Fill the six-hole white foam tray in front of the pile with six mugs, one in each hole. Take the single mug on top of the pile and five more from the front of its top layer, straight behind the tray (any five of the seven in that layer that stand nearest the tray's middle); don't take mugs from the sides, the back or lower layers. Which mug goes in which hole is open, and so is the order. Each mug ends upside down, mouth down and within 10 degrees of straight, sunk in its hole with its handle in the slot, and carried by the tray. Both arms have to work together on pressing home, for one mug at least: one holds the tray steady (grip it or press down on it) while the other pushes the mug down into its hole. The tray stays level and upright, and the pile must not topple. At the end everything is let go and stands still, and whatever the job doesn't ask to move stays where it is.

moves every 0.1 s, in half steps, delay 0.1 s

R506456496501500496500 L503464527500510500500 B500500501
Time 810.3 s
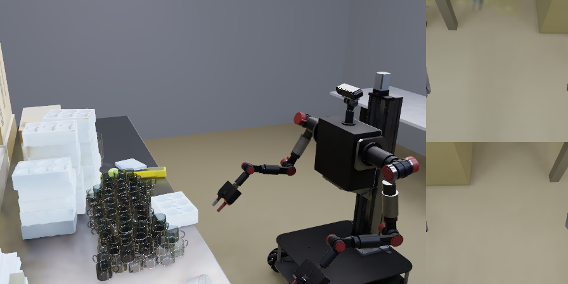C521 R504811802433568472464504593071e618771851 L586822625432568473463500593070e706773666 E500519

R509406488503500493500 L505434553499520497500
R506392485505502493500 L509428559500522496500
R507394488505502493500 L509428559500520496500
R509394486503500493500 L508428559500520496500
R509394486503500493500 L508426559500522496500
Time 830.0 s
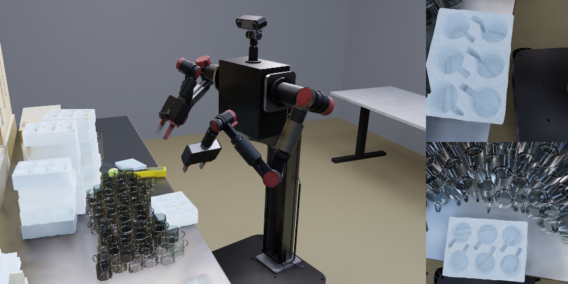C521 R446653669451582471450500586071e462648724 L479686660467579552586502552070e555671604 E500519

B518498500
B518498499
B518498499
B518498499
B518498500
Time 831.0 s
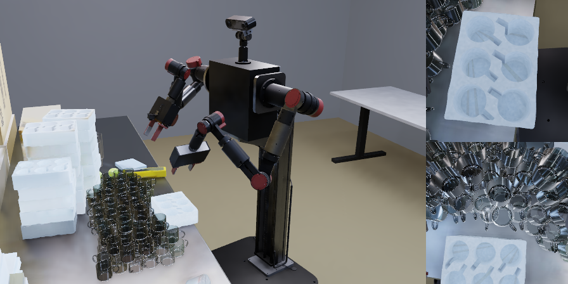C521 R435653664451582471450500587071e452649720 L468686656468579552586502552070e544671599 E500519

hold
hold
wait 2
R491506499502496501500e493504507
R467530492506484502500e474516524
R440558489510472499500e455534549
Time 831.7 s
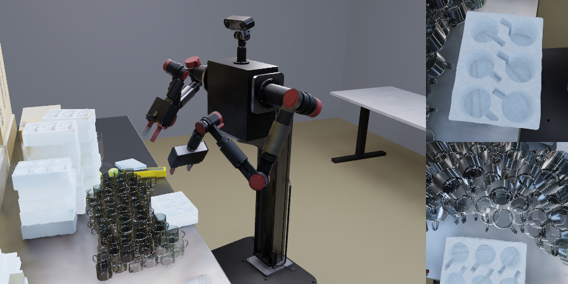C521 R433654663452582470446499584071e449650721 L467686655468579552586502552070e542671599 E500519

R420584494511466498500e441546573
R416604503509462497500e435552596
R421612517506460494500e439552611
R430608532501464491500e448548617
R444592537500472490500e462536607
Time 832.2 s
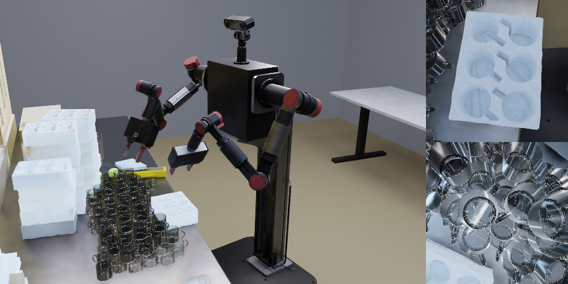C521 R414679663467586461420496559071e435661742 L467686655468579552586502552070e542671598 E500519

R457570536498480492500e473524586
R476540525498490496500e486514553
R491514510e497504519
hold
hold
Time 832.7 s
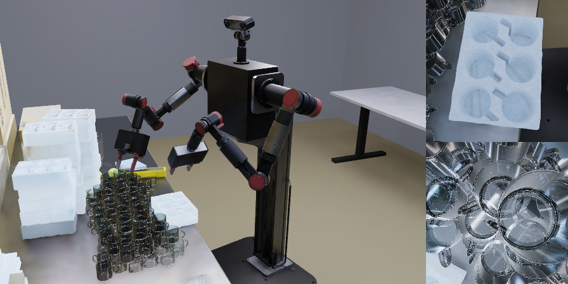C521 R406692669476587457413500549071e429667759 L467686655468579552586502551070e542671598 E500519

hold
hold
R497502501500500500460
R496506499501500498460
R494506501501500498462
R494506501500500500474
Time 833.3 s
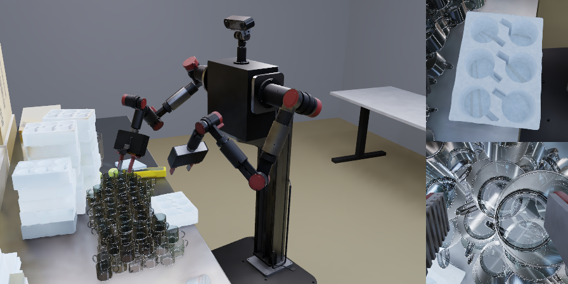C521 R405693669476587457413500549042e429667759 L467686655468579552586502551070e542671598 E500519

R496508499500500500486
R496506499500500500495
R497504501
R500508500
R500510500
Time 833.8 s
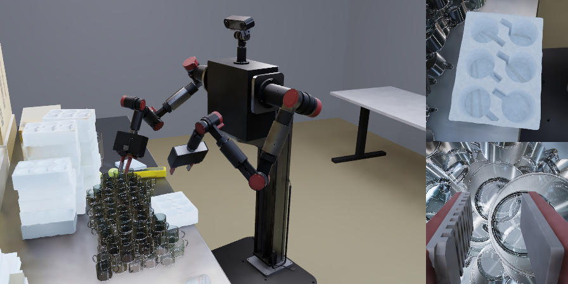C521 R404694669476587456413501549024e430667760 L467686655468579552586502551070e542671598 E500519

R500510500
R500508500e511508498
R499508502
R500510500
R503510499
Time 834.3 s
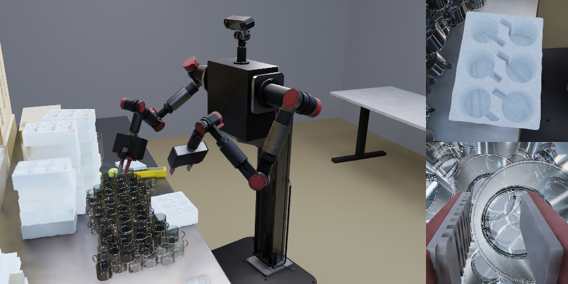C521 R403697670476587457413500549024e431669761 L467686655468579552586502551070e542671598 E500519

R500510500
R500508500
R500506500
hold
hold
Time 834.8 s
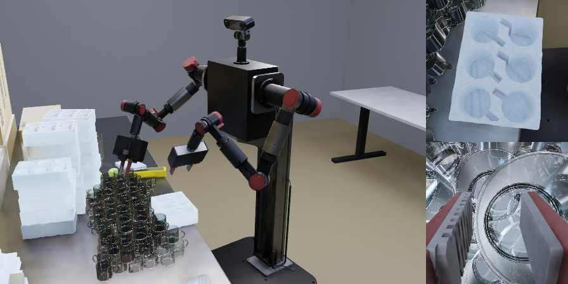C521 R404699669476587457413500549024e432670761 L467686655468579552586502551070e542671598 E500519

hold
hold
R500500500500500500482
R500500500500500500482
R500500500500500500492
hold
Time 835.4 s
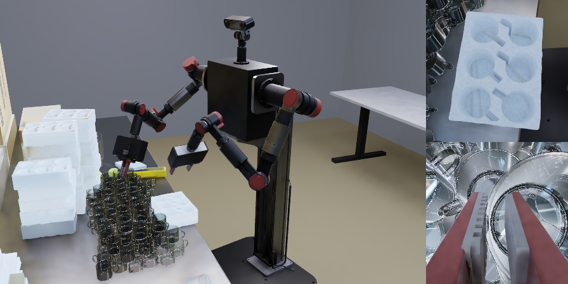C521 R404699669476587457413500549008e432670761 L467686655468579552586502551070e542671598 E500519

hold
hold
R500492500 L492496502510496499500
R500484500 L484494502521492502500
R502478501 L480492501522492503500
R500474500 L476492500521492502500
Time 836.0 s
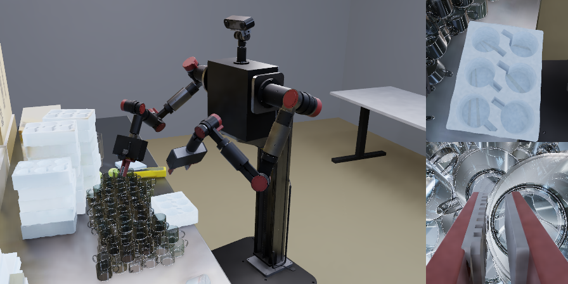C521 R403698670476587458413500549008e431669761 L464686655465574558584497555070e545673599 E500519

R500478500 L480492501516494501500
R507484497496508488500 L486494500519492501500
R513486495491518474500 L486494500522490503500
R515484496490520472500 L487494501525492502500
R515484496491518470500 L486494503525492502500
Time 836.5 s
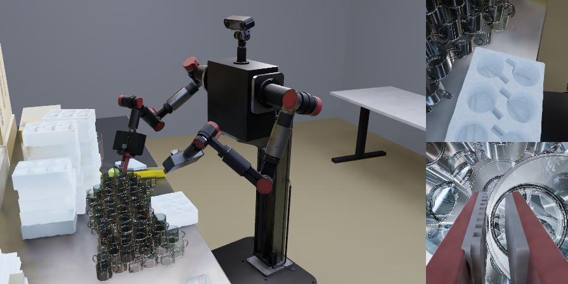C521 R405692669482588455418512557008e431668758 L459684655459561568580487559070e549676602 E500519

R515486496491518470500 L486494503523490501500
R513484495490520472500 L487494501523490501500
R514484493488520471500 L486494500525490502500
R516484494488518471500 L486494500525490502500
R515486496490518472500 L487492501525490502500
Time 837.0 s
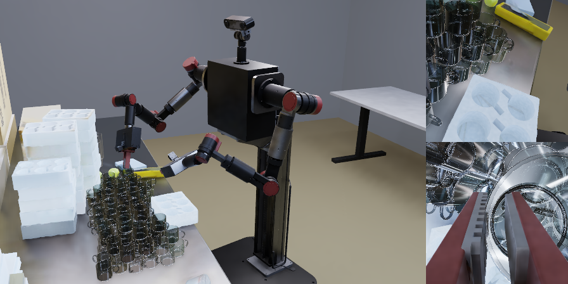C521 R409688668498586448438539568008e433668756 L455682655451543576574475562070e554680607 E500519

R515484496491520470500 L487492501525490502500
R515484496491520470500 L484494502525492502500
R516484494490518472500 L484494502525492502500
R516486494490518472500 L487494501525490502500
R515486496490520472500 L487492501525490502500
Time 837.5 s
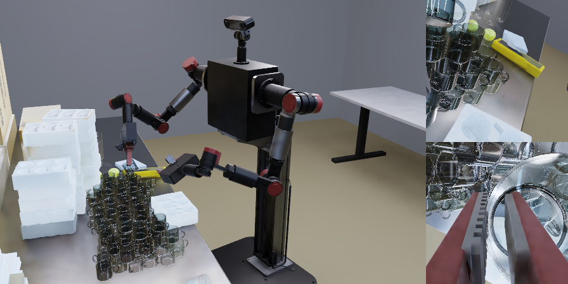C521 R413684666510579440465559572008e437670755 L451680655444523579570462561070e558683613 E500519

R515484496490520472500 L486494500525490502500
R515484496490518469500 L486494500525490502500
R513484495490518469500 L486492500525490502500
R513484495490520472500 L486492500525492502500
R516484494490520472500 L486492500525492502500
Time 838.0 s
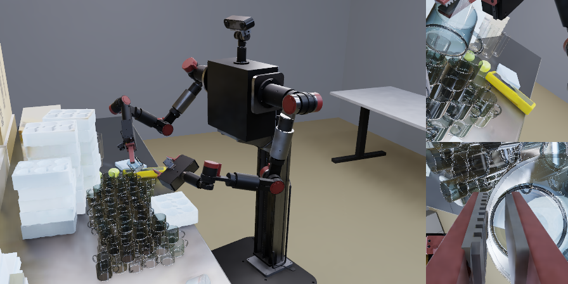C521 R417681665519569430498571570008e443673754 L447679655436503577566450557070e561685621 E500519

R515486496490518472500 L487492498523490501500
R508492496494510484500 L493496500513494502500
R507492497495510487500 L493496500513496502500
R509488497493514481500 L490494501516494501500
R509490497493512481500 L492496502514494500500
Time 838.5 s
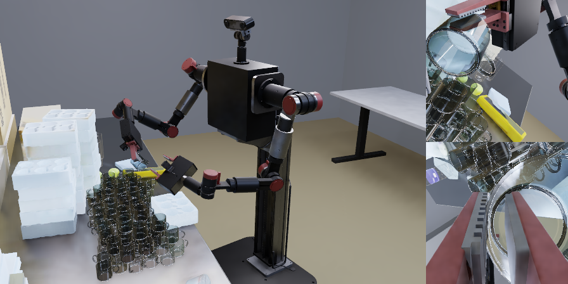C521 R420678664522559422523574563008e449676754 L444677655431489572563442551070e561685628 E500519

R509490497494510484500 L490496501514494500500
R509490497494510484500 L491494499513494502500
R507490497494510484500 L491494499513496502500
R506492499497508486500 L491496499512496501500
R506494499496508488500 L493496500511496502500
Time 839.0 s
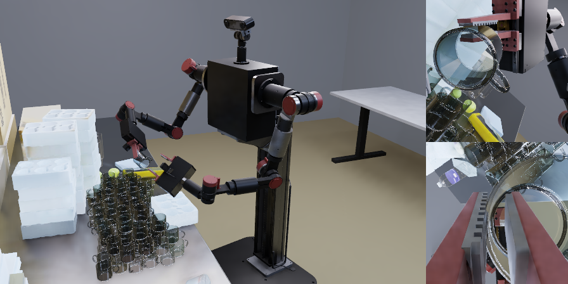C521 R422675663522552417540572556008e455678753 L442676655428480566561436547070e560685633 E500519

R507492497496508488500 L493496500511496502500
R507492497496508488500 L493496500512496501500
R507492497495510487500 L493496500512496501500
R504494498495508489500 L493496500509496501500
R504494498497506491500 L493496500509496501500
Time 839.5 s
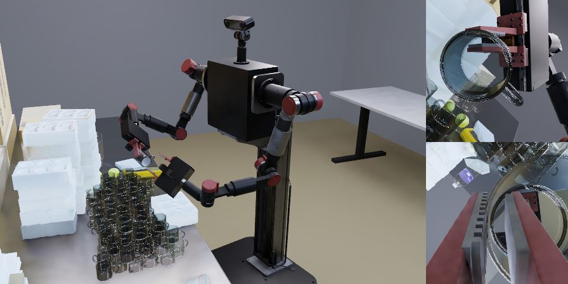C521 R423674663521546414553569550008e460679753 L440675655426472561560432542070e559684636 E500519

R507492497496508488500 L493496500509496501500
R507492497495508487500 L491496499509496501500
R506494499496508488500 L491496499512496501500
R506494499498508489500 L493496500509498501500
R503496499497504493500 L497496501
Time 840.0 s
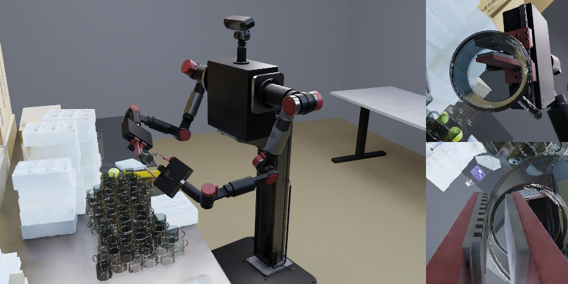C521 R425672662520541411564564543008e464680752 L438675654424466556559429538070e558683639 E500519

hold
hold
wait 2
R503494495 L495492504502498501500
R507488493 L490486508
R507486493 L491482510
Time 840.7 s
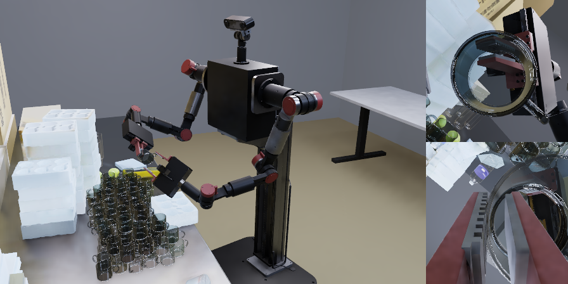C521 R425671662519539410566563541008e466680751 L437674655424465554560429538070e557683640 E500519

R508488491 L492482509
R508488491 L492484509502500501500
R507488493 L489484509
R505492496 L494490506
hold
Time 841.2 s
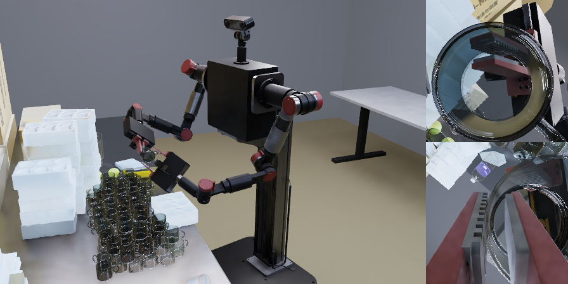C521 R427668660519539410566563541008e466679750 L435670657424464554560429537070e555682642 E500519

hold
hold
L500498500500498500473
L500500500500498500473
L500500500500500500483
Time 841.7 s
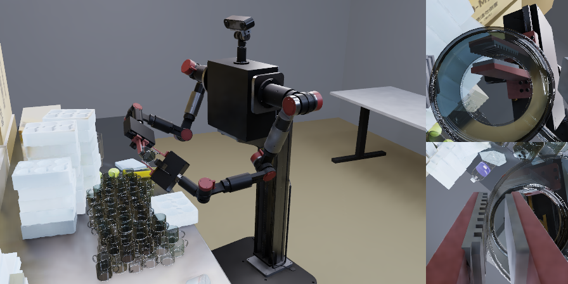C521 R428668660519539410566563541008e466679750 L434669657423464553560429538057e555682643 E500519

L500498500500500500491
L500498500500500500491
L500498500500500500491
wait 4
R500500500500500500514
R500500500500500500514
R499500502500500500508
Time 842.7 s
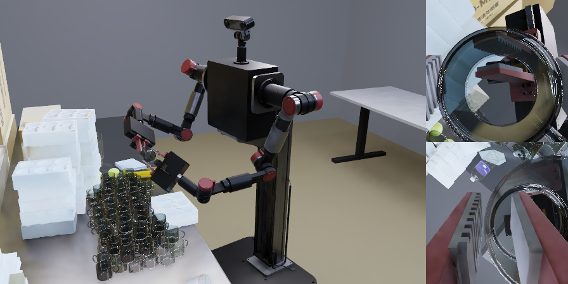C521 R428668660519539410566563541018e466679750 L434669657423464553559429538054e556682643 E500519

hold
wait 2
R493500510 L507500490
R487500520 L513500480
R482498512505494511500 L516506480489504498490
R477494502508488520500 L518510483480508494490
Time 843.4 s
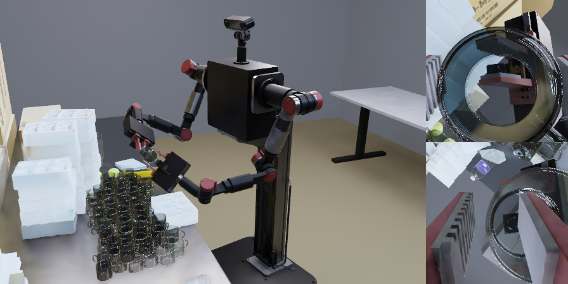C521 R427668661520539410564564542022e464679750 L436669655424465554559429538054e557682641 E500519

R476498496509486523500 L517516485476510493490
R476504493509486523500 L516514487475510495490
R480510491509486523500 L518516488473510494490
R481512489509486523500 L518518488473510494490
R483514489507486522500 L516520487475510495490
